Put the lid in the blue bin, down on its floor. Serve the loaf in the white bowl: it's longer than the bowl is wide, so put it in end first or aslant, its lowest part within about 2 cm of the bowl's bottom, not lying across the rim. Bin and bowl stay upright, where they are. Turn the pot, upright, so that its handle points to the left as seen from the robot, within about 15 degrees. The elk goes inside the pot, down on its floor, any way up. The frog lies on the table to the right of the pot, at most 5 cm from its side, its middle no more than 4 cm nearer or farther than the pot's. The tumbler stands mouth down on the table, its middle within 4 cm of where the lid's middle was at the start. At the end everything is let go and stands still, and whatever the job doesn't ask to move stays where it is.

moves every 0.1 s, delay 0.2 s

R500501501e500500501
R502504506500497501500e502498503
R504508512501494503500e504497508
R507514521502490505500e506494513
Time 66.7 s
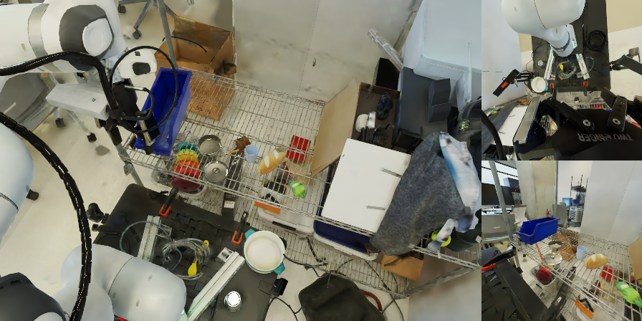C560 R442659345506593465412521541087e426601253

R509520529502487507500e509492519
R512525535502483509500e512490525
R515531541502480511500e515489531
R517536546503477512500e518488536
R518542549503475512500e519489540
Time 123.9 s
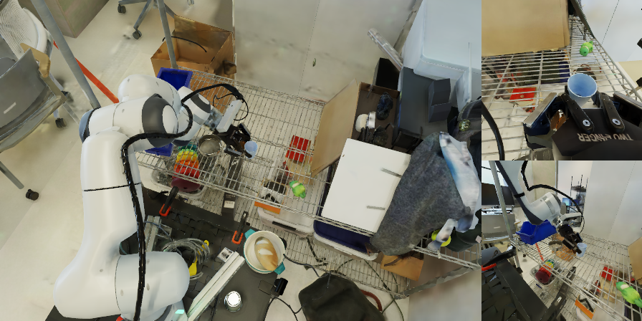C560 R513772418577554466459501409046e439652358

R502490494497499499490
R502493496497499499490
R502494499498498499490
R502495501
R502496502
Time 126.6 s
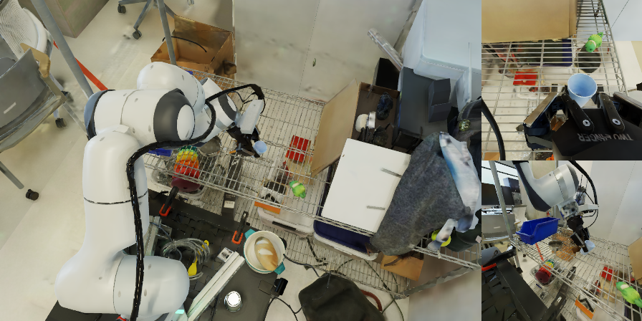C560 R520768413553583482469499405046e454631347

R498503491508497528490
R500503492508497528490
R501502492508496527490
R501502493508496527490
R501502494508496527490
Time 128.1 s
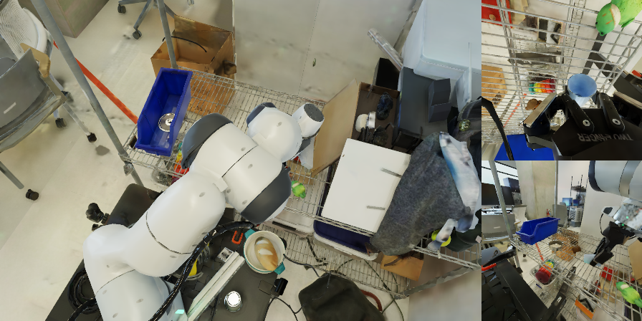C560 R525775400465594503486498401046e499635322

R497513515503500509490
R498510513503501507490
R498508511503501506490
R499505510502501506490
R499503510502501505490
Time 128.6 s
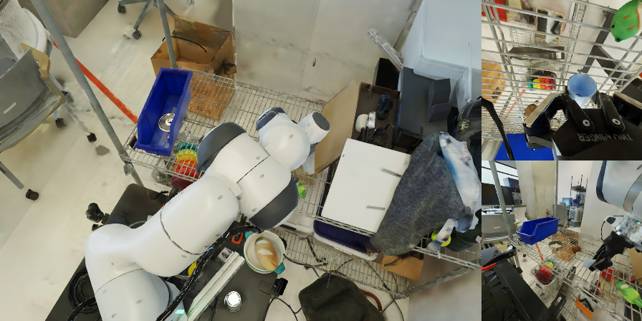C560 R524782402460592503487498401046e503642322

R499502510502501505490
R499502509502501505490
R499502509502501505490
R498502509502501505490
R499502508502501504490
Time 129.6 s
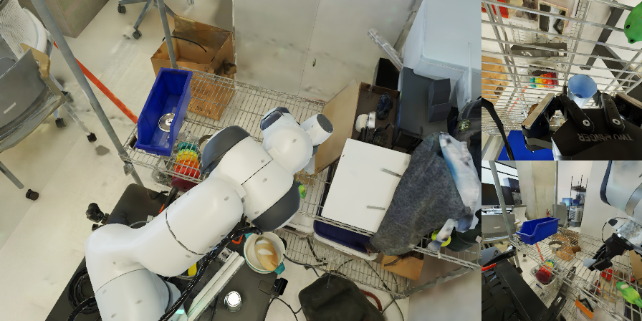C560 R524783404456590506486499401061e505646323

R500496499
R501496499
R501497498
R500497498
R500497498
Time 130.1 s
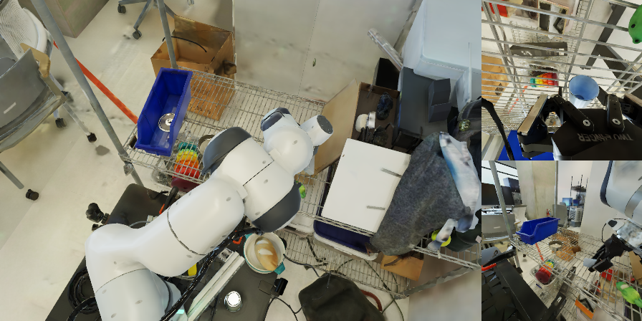C560 R524783405456590506485500401069e505646323

R500497498
R500497498
R500498498498500493500
R499499497497500486500
R499500497496500479500
R499501495494500473500
R499500494494500471500
R500498494494501470500
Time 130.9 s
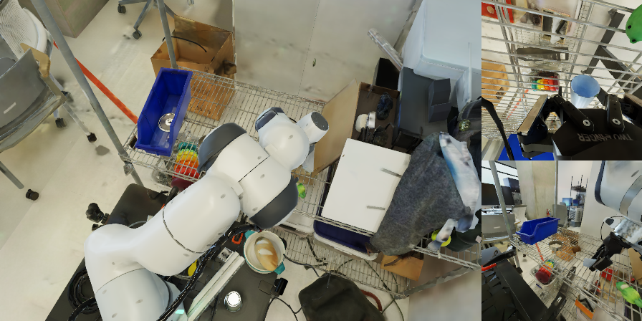C560 R525783406467594505486501401069e501642325

R501497493495501470500
R502497493495501470500
R502496494496501470500
R502496495497502470500
R501495497498502470500
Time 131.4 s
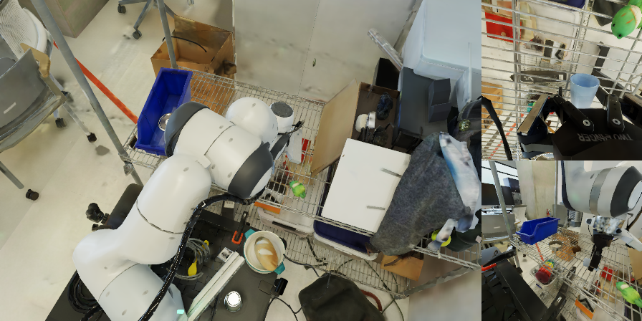C560 R525784405501600497487497401069e485635335

R500495498498501471500
R499495500499501472500
R500496502499500472500
R501499503500500472500
R502502505500499472500
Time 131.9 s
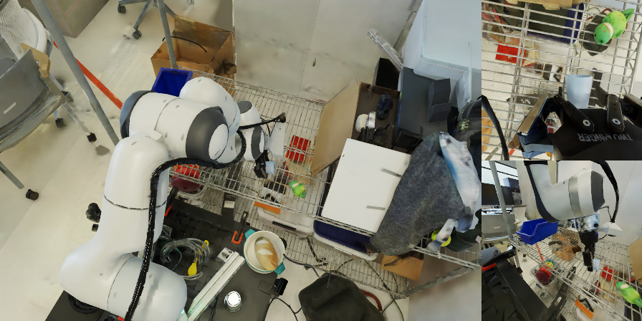C560 R525782403535593491485496401069e463634346

R502504506500499472500
R503505507500498471500
R504504507500498474500
R506503508500498476500
R507501509500498482500
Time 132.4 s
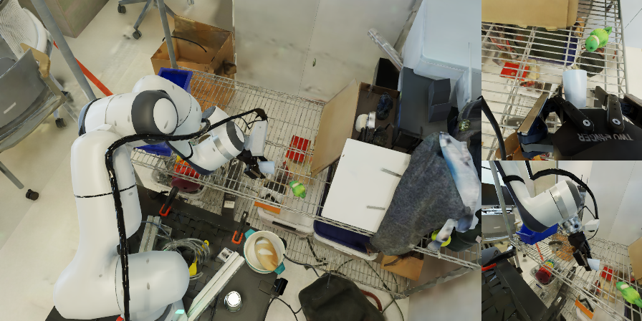C560 R524782401562577487484496401069e439642354

R509499511501498488500
R509498512502498492500
R509497512503498495500
R507497511503498496500
R504498511503498497500
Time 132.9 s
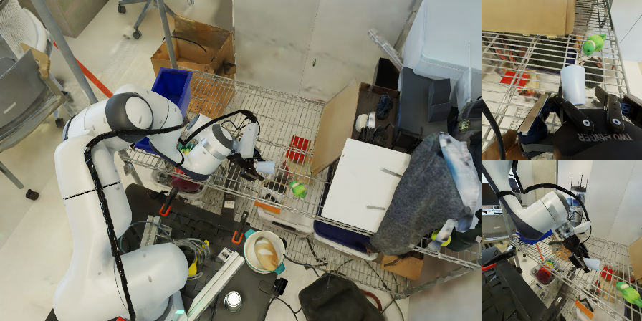C560 R525783401571569486484496401069e428650356

R502500510502498497500
R500502507
R499502504
R499502502
hold
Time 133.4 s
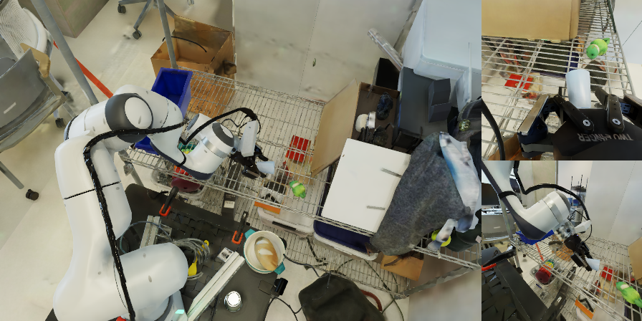C560 R526782404574567488485499401069e428651356

hold
hold
hold
hold
hold
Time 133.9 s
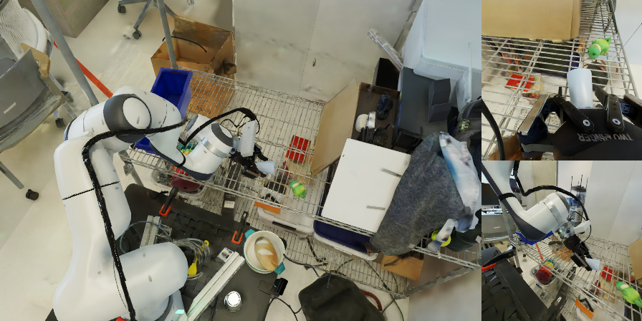C560 R526782404574566489485499401069e427652356

hold
R500500498500501501460
R500500498500501501460
R500500498500501501460
R500500498500501501460
R500500498500501501460
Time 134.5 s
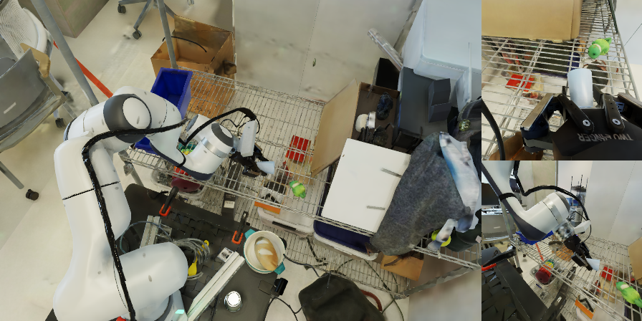C560 R526782404574566489486499401047e427652356

R499500498500501501460
R499500499500500501460
R498500499500500501460
R497500499
R497500499
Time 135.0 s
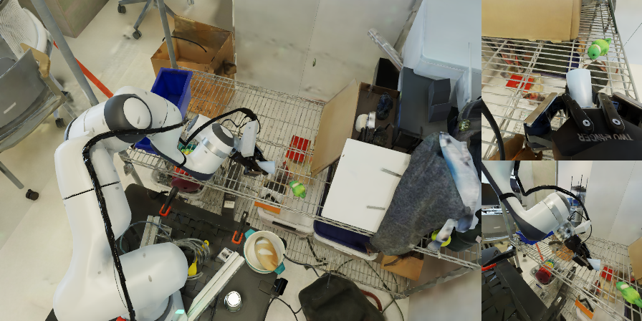C560 R527782404574566489485499401044e427651356

R497500500
R498500499
R496489499500500503490
R495478498500500504490
R487474498501500512490
R481473498502500519490
R475480497502500524490
R472486496503500528490
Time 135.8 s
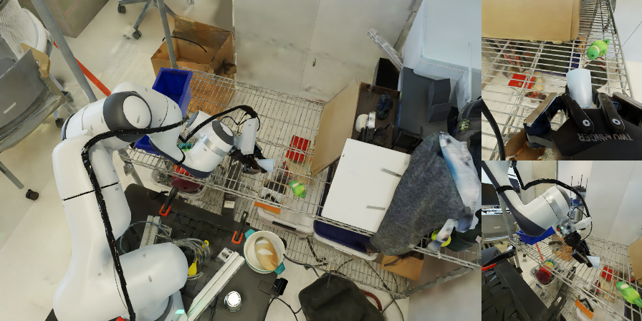C560 R524778405569571490485500401044e432644353

R470491495503500529490
R469495494503499529490
R469497494503499528490
R469498494503499527490
R468500493503499527490
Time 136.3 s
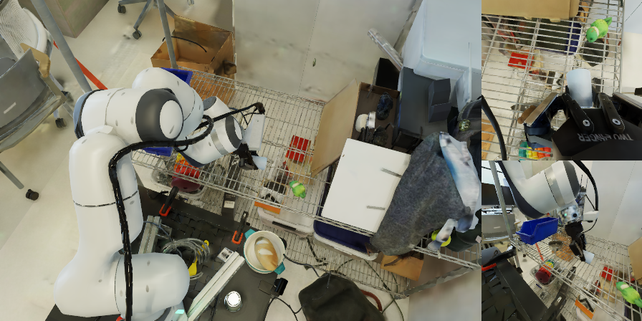C560 R514774405541591493484500401044e450628345

R468502492502499527490
R467503490502498527490
R467504489501498528490
R466505489501498528490
R466505489500498528490
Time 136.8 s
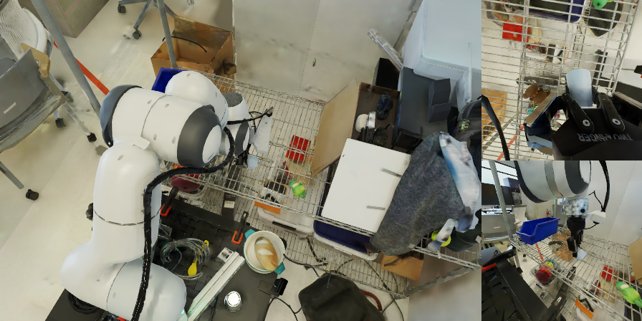C560 R504772406509600501485502401044e468621334

R465506490500498528490
R463507492501498529490
R463507495501499529490
R463509498502499530490
R463512500502499531490
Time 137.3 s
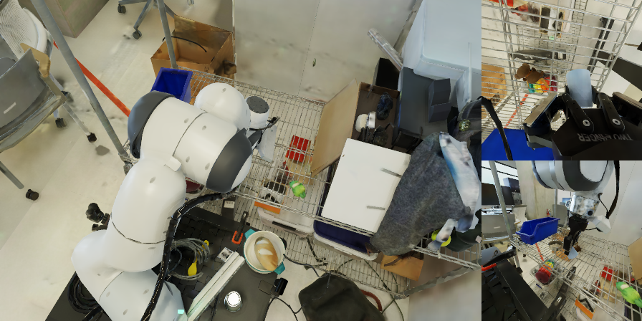C560 R494770403477597505485501401044e481621326

R463513502503499531490
R463513504503499532490
R462512505503499532490
R464512506504499531490
R466512507504499529490
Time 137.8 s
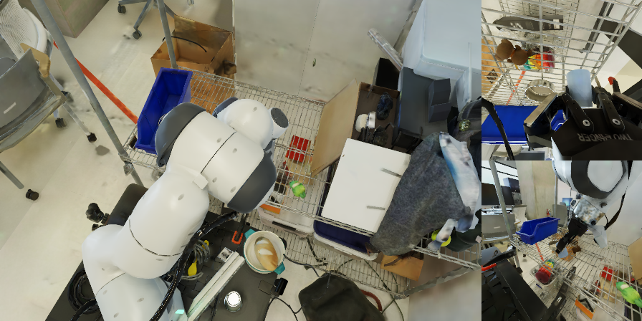C560 R484769401447585507485500401044e491626321

R472515507503500523490
R477519507502500518490
R482520506501500513490
R484520506501499510490
R486518505500499508490
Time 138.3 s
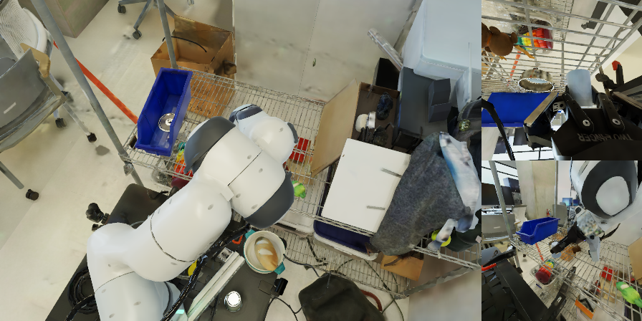C560 R478771402431572510485500401044e500634319

R488517504500499507490
R488518503500499507490
R488517502499499506490
R488516501499499506490
R489515500499499506490
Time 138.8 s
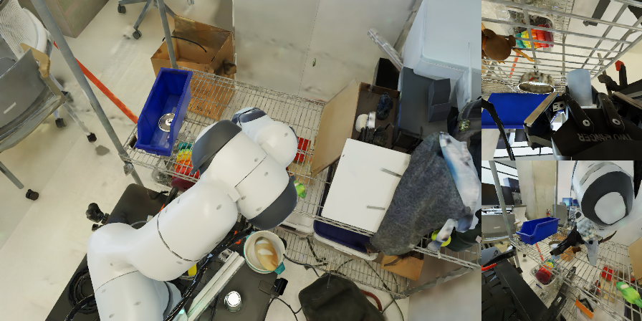C560 R477774403430570511485501401044e502637320

R489514500499499505490
R489514500499499505490
R489513500499499505490
R491512500499499505490
R494509501499499503490
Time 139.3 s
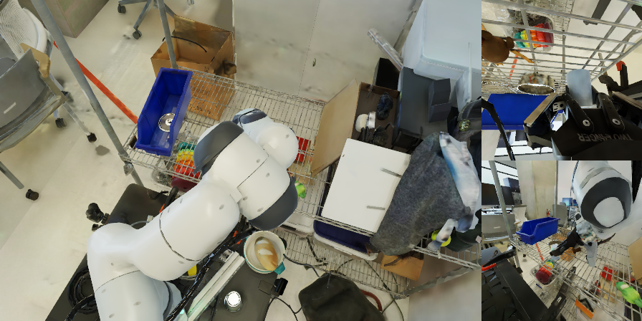C560 R476775403428569511485500401044e503639321

R497506501
R499502501500500500525
R501500500500500499525
R501501499500500499525
R501500498500500499519
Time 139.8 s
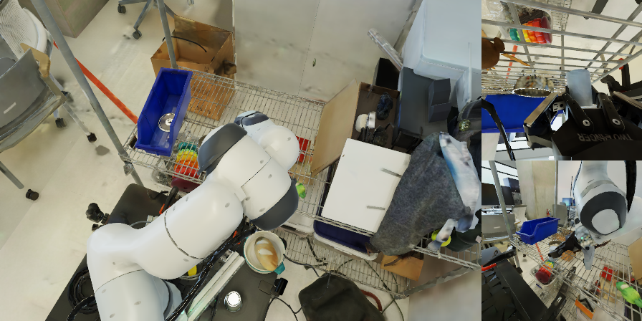C560 R474778403426566510486499401050e503643322

R501499499500500499510
hold
hold
hold
hold
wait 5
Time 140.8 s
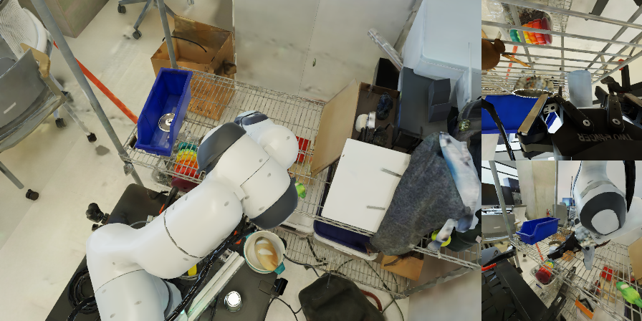C560 R474778403426566510486499401069e503642322

R499500498
R498500498
R498500498
R498500498
R499500498
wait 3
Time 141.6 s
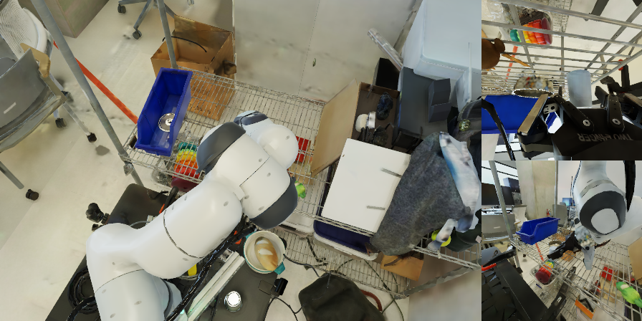C560 R474778403426567510486499401069e503641322

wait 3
R508492499
R517484498
R526475497500500500484
R531467496499500500484
R524462501498502495487
R516460508497503489500
R500463516495505484500
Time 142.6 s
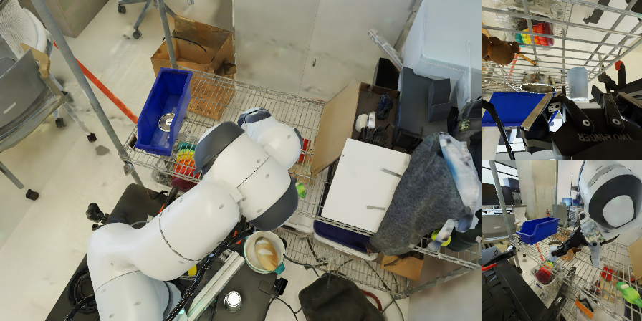C560 R482771403428569512485501401053e501636320

R488468520493506479500
R481476523492507476500
R479483523492508474500
R482490522491508473500
R486496521491508473500
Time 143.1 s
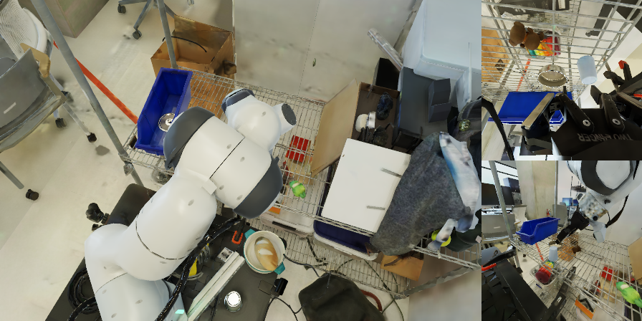C560 R480760412447584513477501403053e489624321

R489499522490509474500
R490501523491509475500
R495501518493507481500
R497501518494506484500
R500502517495506486500
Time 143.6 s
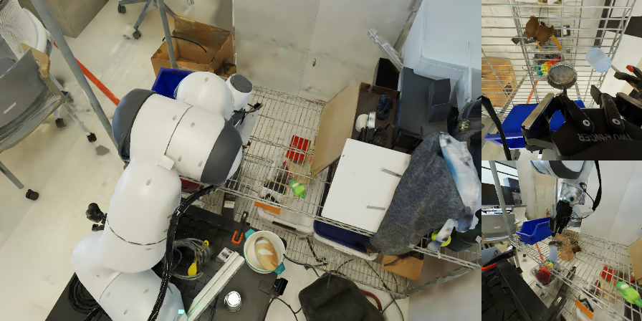C560 R473759420476597507469499405053e472618328

R503502518495506487500
R501503518496505489500
R501503517496504491500
R501504515496504492500
R502505514496504492500
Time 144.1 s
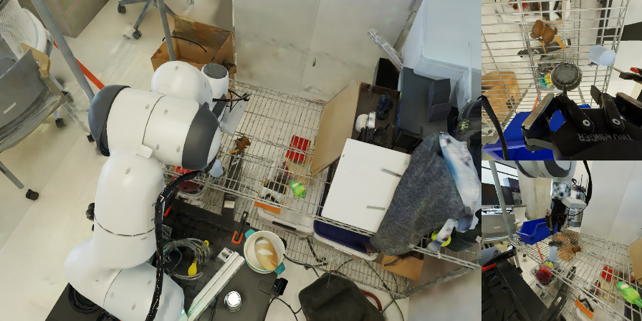C560 R471758424490599504464500407053e463617332

R501506514495503492500
R500507514495503493500
R501507513495503494500
R503508510496502496500
R505509508496502497500
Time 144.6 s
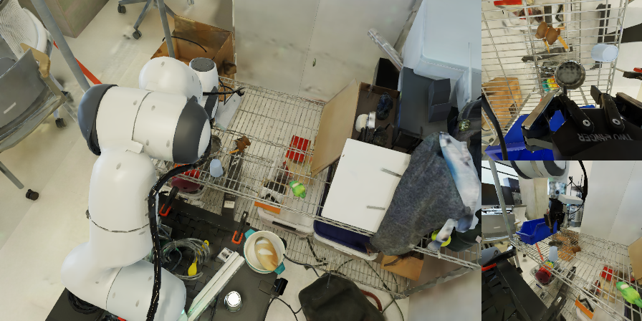C560 R469757427497600502462501408053e459618334

R506509506496502498500
R506509506497501498500
R505508507497501498500
R503507507
R502505506
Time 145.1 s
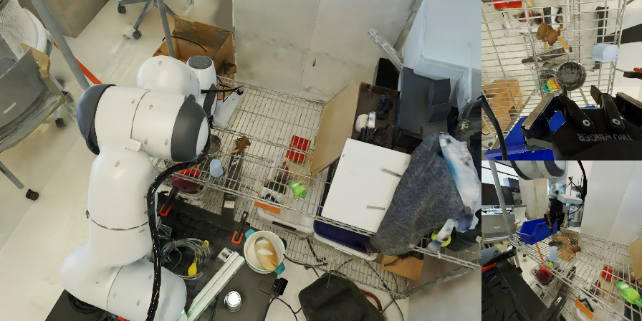C560 R470758428498600500461500408053e459619336

R501502505
R500500502
hold
R500498499
R500498498
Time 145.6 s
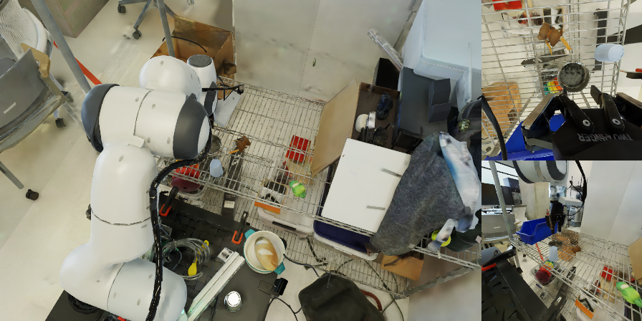C560 R470760430499600499460499408053e459621338

R500498498
R500498498
R500498498
R500498498
R500498498
R500498498
R501499500500507500500
R503501502500513500500
R504502504500520500500
R503504507500524500500
R502505510500527501500
R501507512501528501500
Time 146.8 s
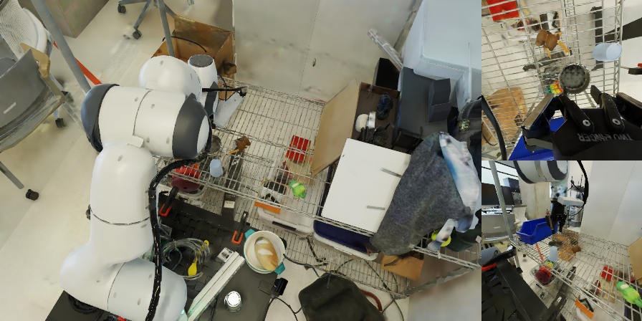C560 R472760429501600499447499415053e458621338

R502509514501528502500
R502511514500528502500
R503512515500528502500
R503513515500528501500
R503513515500528501500
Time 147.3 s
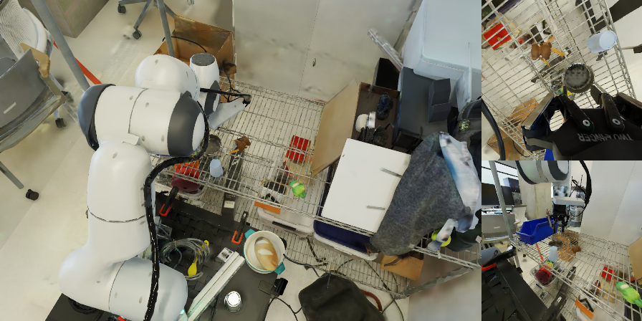C560 R474760432500600499421500438053e456622340

R503513515500529501500
R503513515500529502500
R503513515500529502500
R504513515500528501500
R504513515500528501500
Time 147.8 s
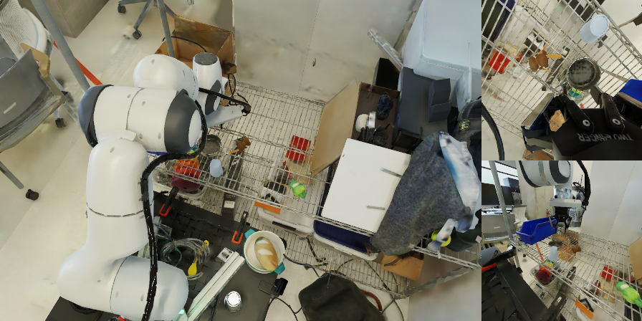C560 R476762435500600500405500469053e454625343

R504513515500528501500
R503514514500528501500
R504514514500529501500
R504514514500529501500
R504514514500529501500
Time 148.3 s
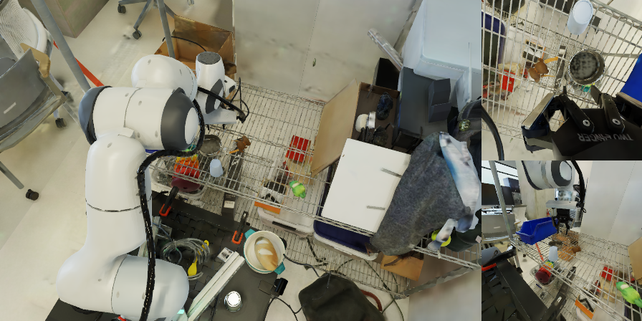C560 R478764438500600500400501504053e452628345

R504514514500528501500
R505515514500528501500
R505515514500528501500
R505523514500528501500
R505530514500528501500
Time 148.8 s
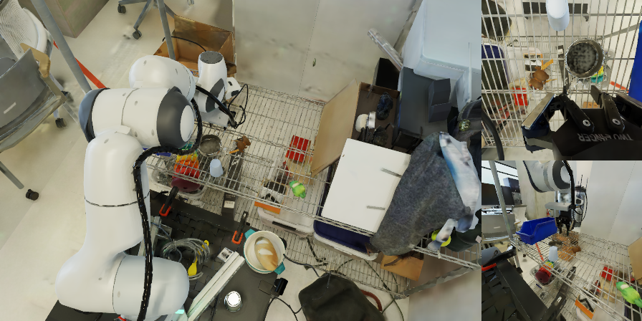C560 R480765441501600500407500538053e450632348

R503538512500521501500
R502541510500514501500
R502537509500508501500
R502532509501505501500
R503527509502503500500
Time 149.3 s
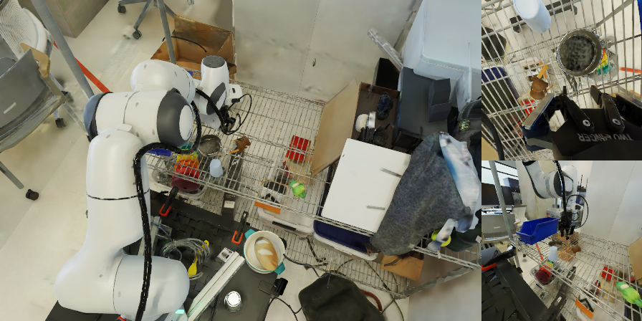C560 R481774442500600499419501559053e449638352

R503521509502502500500
R502516509
R502513508
R502511508502502501500
R502511507
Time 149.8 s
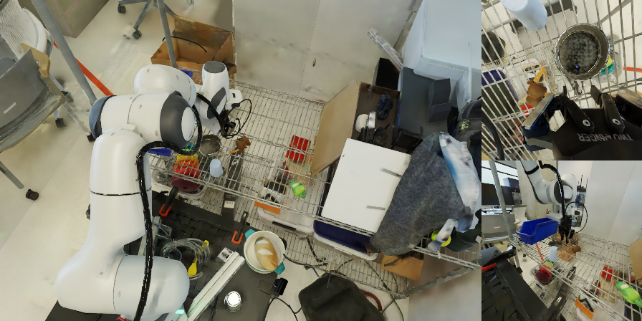C560 R481779443500600498420501559053e449642354

R502511507
R502511506
R502510505502501500460
R502507504502500500460
R502503503501500500460
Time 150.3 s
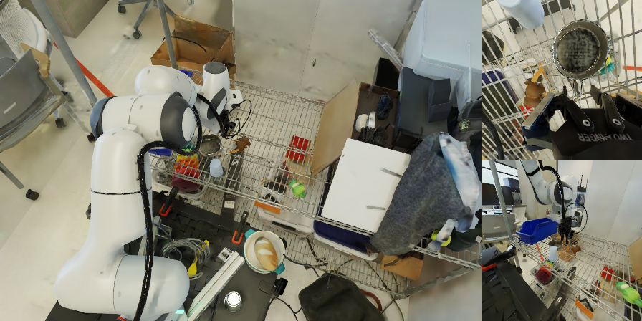C560 R481781444500600499421500561051e449644355

R501500501501500500460
R500498501500499501469
R500497500500499501478
R500498499500499501481
R499498498500499501482
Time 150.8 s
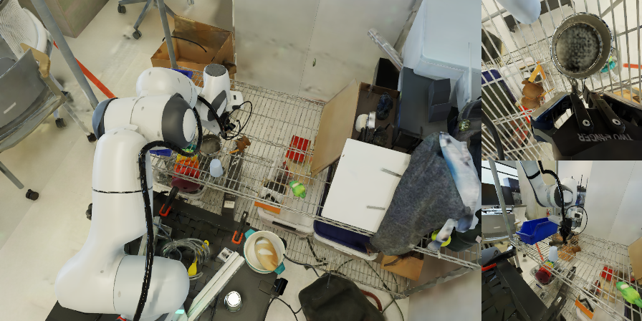C560 R481782445500600501421500561018e449646355

R498499498500499501482
R498499498
R497499498
R497499498
R498499498
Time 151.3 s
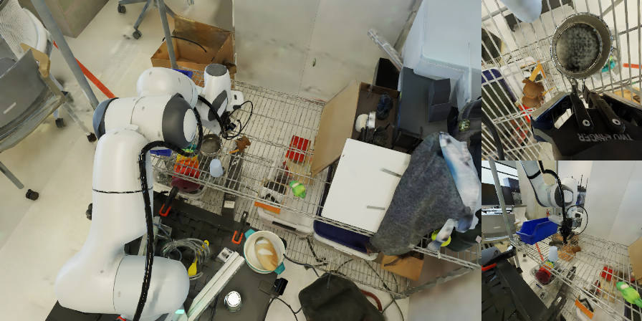C560 R482782445500600501421500561018e450645355

R498489498
R499480498
R499481498
R499484496
R499490492
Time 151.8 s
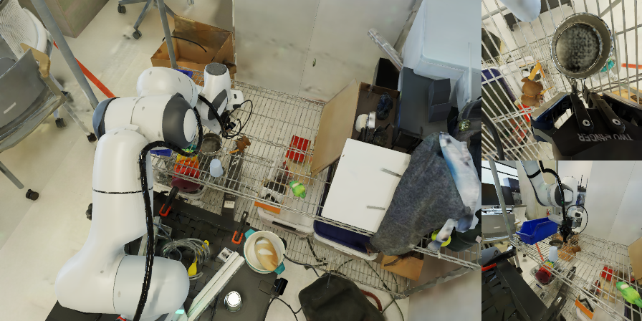C560 R481780446499600502420498560018e450645355

R499495490
R499497490
R500497492
R500496495
R500497498
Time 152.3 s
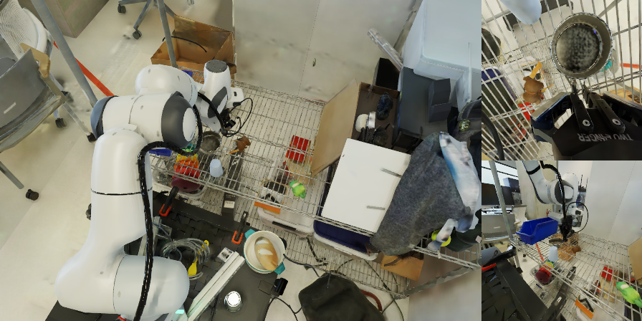C560 R481778445499600501421498561018e450643354

R501498499
hold
hold
hold
hold
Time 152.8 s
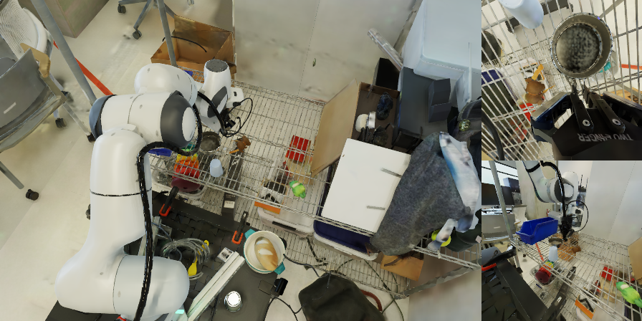C560 R481777444498600501421498561018e450641353

hold
hold
hold
hold
hold
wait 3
